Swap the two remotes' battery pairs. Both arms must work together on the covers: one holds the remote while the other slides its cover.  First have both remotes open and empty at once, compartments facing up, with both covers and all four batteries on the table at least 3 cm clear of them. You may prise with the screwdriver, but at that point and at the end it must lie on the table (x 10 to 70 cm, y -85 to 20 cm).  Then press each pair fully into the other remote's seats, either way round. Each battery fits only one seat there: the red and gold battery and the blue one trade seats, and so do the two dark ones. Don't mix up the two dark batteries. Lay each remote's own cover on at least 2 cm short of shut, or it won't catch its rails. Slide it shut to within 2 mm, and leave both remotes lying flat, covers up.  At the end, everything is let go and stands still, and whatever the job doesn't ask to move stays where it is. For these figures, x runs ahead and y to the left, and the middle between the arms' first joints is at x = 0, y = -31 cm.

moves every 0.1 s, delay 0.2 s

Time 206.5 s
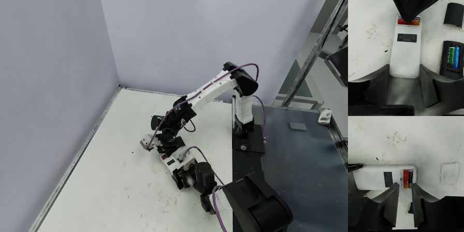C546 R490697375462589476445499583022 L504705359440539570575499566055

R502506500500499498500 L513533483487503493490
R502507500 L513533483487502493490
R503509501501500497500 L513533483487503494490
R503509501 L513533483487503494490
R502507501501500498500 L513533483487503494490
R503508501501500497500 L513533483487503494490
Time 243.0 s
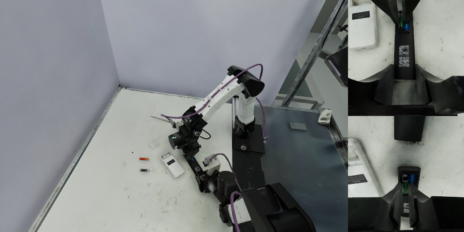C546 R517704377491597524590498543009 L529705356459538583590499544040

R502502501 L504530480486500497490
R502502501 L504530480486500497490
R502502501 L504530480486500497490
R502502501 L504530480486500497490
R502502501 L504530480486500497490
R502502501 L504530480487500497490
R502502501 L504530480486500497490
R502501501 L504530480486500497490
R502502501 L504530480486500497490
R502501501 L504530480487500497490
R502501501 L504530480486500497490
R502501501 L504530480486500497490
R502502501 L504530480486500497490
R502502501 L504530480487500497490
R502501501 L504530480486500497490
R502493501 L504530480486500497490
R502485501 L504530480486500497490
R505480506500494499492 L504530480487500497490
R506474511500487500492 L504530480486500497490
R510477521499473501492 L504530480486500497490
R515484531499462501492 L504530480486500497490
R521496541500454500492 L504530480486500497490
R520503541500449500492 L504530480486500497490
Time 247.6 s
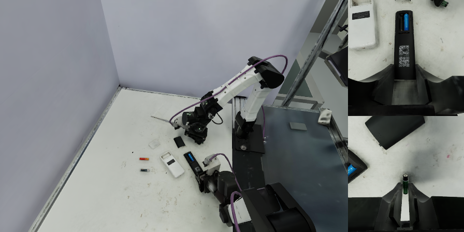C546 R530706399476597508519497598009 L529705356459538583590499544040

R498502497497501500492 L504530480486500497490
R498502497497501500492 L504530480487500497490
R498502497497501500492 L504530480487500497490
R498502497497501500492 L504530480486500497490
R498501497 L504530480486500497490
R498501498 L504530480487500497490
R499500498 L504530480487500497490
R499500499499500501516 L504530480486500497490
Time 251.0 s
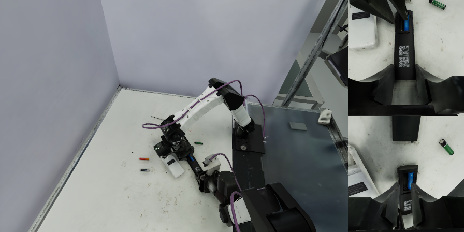C546 R516703377519591537585466540019 L529705356459538583590499544040

R512494505504499494500 L504530480486500497490
R512494505504499494500 L504530480486500497490
R512494505504499494500 L504530480486500497490
R512494505504499494500 L504530480486500497490
R511494505504499495500 L504530480486500497490
R508495504503499496500 L504530480486500497490
R504497503503500498500 L504530480486500497490
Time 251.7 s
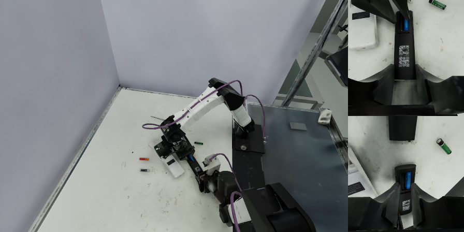C546 R518703377522590539583462540019 L529705356459538583590499544040

R502498502 L504530480486500497490
R500498502 L504530480486500497490
R500498501 L504530480486500497490
R499498502 L504530480486500497490
R499498501 L504530480486500497490
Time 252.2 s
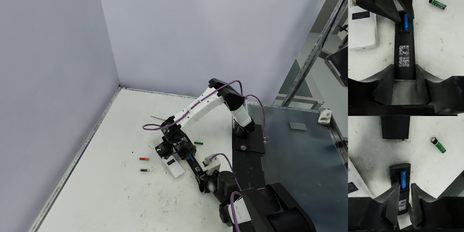C546 R519702377524589540583460540019 L529705356459538583590499544040

R499498502 L504530480486500497490
R499498501 L504530480486500497490
R499498501 L504530480486500497490
R499498501 L504530480486500497490
R499498501 L504530480486500497490
R500501502502500499500 L504530480486500497490
R500504503502500498500 L504530480486500497490
R500505503 L504530480486500497490
R501506503502500498500 L504530480487500497490
R501506503502500498500 L504530480486500497490
R501505503 L504530480486500497490
R501507503502500498500 L504530480487500497490
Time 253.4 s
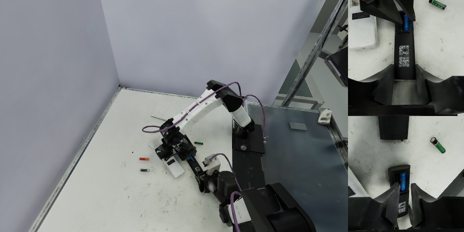C546 R520704378526587541581457539019 L529705356459538583590499544040

R501507503502500498500 L504530480486500497490
R501506503502500498500 L504530480486500497490
R502508503502499497500 L504530480486500497490
R500500500500500500500 L504530480486500497490
L504530480486500497490
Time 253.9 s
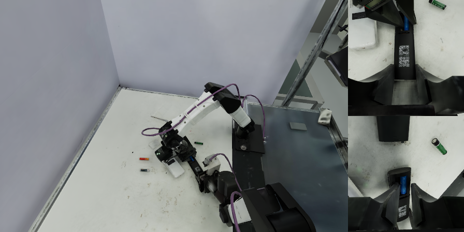C546 R520706378528586542581455538019 L529705356459538583590499544040

L504530480486500497490
L504530480486500497490
R500500500500500500493 L504530480487500497490
R500500500500500500493 L504530480486500497490
R500500500500500500495 L504530480486500497490
L504530480486500497490
L504530480486500497490
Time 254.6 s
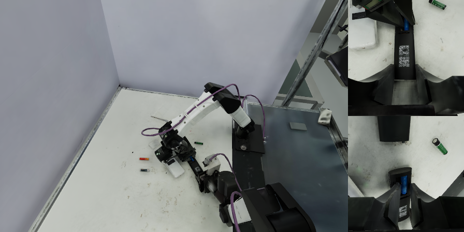C546 R520706378528586542581455538016 L529705356459538583590499544040

L504530480486500497490
R501500501500500500490 L504530480487500497490
L504530480486500497490
L504530480486500497490
L504530480487500497490
L504530480486500497490
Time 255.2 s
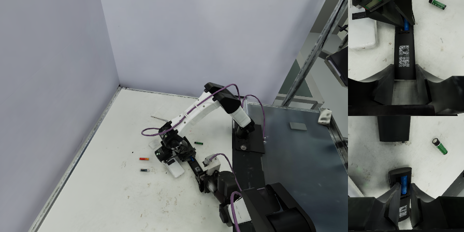C546 R520706378528586542581455538015 L530705356459538583590499544040

L504530480486500497490
L504530480486500497490
L504530480486500497490
L504530480487500497490
L504530480486500497490
L504530480486500497490
L504530480486500497490
L504530480486500497490
L504530480486500497490
L504530480486500497490
L504530480486499497490
L504530480486499497490
L504530480487500497490
L504530480487500497490
L504530480486500497490
R501499500500500499504 L504530480487500497490
R500498500 L504530480486500497490
R500498500500500499514 L504530480486500497490
R500497500 L504530480486500497490
R500497500 L504530480487499497490
R497499498499500501491 L504530480486500497490
R496499498499500501490 L504530480486500497490
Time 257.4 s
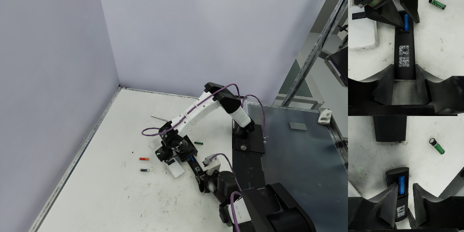C546 R521705378529586542580454538027 L530705356460538583590499544040

R496499498499500501492 L504530480486500497490
R499498499 L504530480487500497490
R499498499 L504530480486500497490
R499498500 L504530480486500497490
R499498499 L504530480486500497490
R499497499 L504530480486500497490
R499498499 L503530480486499497490
R499498500 L503530480487499497490
R499498500 L504530480486500497490
R499497499 L504530480486500497490
R499498499 L504530480486500497490
R499497499 L504530480487500497490
R499498499 L504530480486500497490
R499498500 L504530480487500497490
R499498499 L504530480486500497490
R499498499 L504530480486500497490
R499498499 L503530480486499497490
R499498500 L503530480486499497490
R499498499 L504530480486500497490
R499498499 L504530480486500497490
R499498500 L504530480487500497490
R499498500 L504530480487500497490
R499497499 L504530480487500497490
R499496499 L504530480486500497490
R499496499 L504530480486500497490
R499496499 L504530480486499497490
R499496500 L504530480486499497490
R499496499 L504530480486500497490
R499496499 L504530480487500497490
R499496500 L504530480487500497490
R499496499 L504530480486500497490
R499496499 L504530480486500497490
R499496500 L504530480486500497490
R499496500 L504530480486500497490
R499496499 L504530480487500497490
R499496499 L503530480486499497490
R499496499 L503530480486499497490
R499496499 L504530480486499497490
R499496499 L504530480487500497490
R499496499 L504530480487500497490
R499496500 L504530480487500497490
R500497500 L504530480486500497490
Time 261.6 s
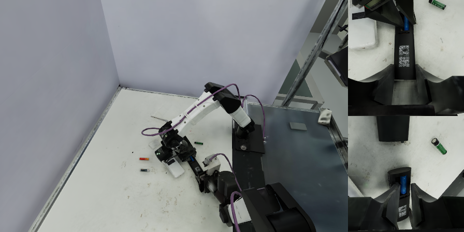C546 R520705378528586542581455538019 L530705356460538583590499544040

L504530480486500497490
L504530480486500497490
L504530480486500497490
R500501500 L504530480486500497490
R500503500 L504530480486500497490
R500503500 L504530480486500497490
R500503500 L503530480486499497490
R500503500 L504530480486499497490
R500503500 L504530480486500497490
R500503500 L504530480486500497490
R500503500 L504530480486500497490
R500503500 L504530480487500497490
R500503500 L504530480486500497490
R500503500 L504530480486500497490
R500503500 L504530480486500497490
R500503500 L504530480486500497490
R500503500 L504530480486500497490
R500503499 L504530480486500497490
R501502499 L504530479486499497490
L503530480486499497490
L503530480486500497490
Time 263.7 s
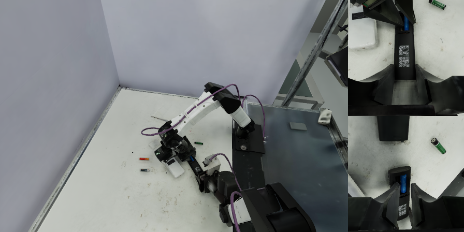C546 R520705378529586542580455538019 L530705356460538583590499544040

R500500500500500501491 L504530480487500497490
R500500500500500501491 L504530480486500497490
R501500500500500500494 L504530480486500497490
L504530480486500497490
L504530480486500497490
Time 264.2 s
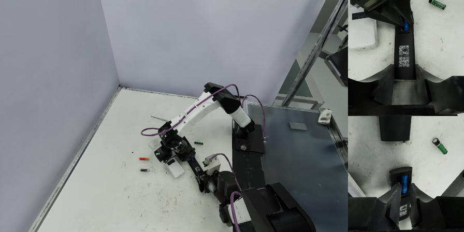C546 R520706378528586542581455539014 L530705356460538583590499544040

L504530480486499497490
R501500501500500500487 L504530480486499497490
L504530480486500497490
L504530480486500497490
R502501501501500500490 L504530480487500497490
R502501501501500499493 L503530479486499497490
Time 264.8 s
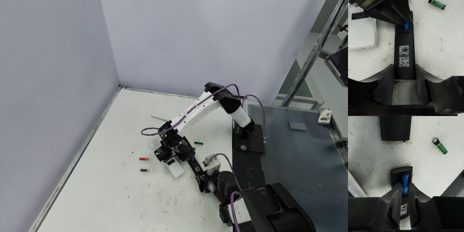C546 R520705377527587541581456539009 L530705356460538583590499544040

R502501501501500499493 L503530480486499497490
R502501501501501499493 L503530480487499497490
R502501501 L503530480487499497490
R502501501 L503530479486499497490
R502501501 L503530480487499497490
R502501501 L503530480486499497490
R502501501 L503530480486499497490
R502501501 L503530479486499497490
R502501501 L503530480487499497490
R502501501 L503530480487499497490
R502501501 L503530479486499497490
R502501501 L503530479486499497490
R502501501 L503530480486499497490
R502494501 L503530480486499497490
R502486501 L503530480487499497490
R503480505499497500493 L503530480487499497490
R504474508498494501493 L503530480486499497490
R508475523493482505493 L503530479486499497490
R514475536488469509493 L503530479486499497490
R517477549485458512493 L502530479486499497490
R512479560486451515492 L497530477486496498490
